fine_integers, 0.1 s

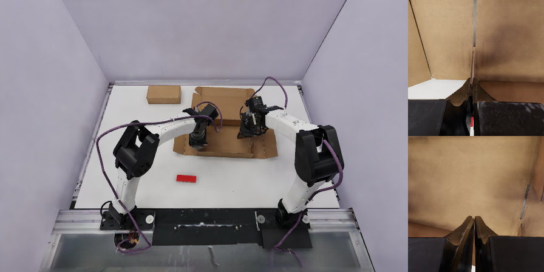R 362 -166 66, 35 23 -91, -7 -96 -27, 0. L 313 34 41, 24 0 -97, -3 -100 -1, 2. Camera -108 13 853, 51 -1 -86, 0 -100 1
36238,-16563,6630,-28322,1666,-4984,0,31340,3364,4068,-31115,508,-3785,168

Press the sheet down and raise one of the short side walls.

36238,-16563,6631,-28322,1666,-4985,0,31564,3361,3904,-31152,535,-2749,0
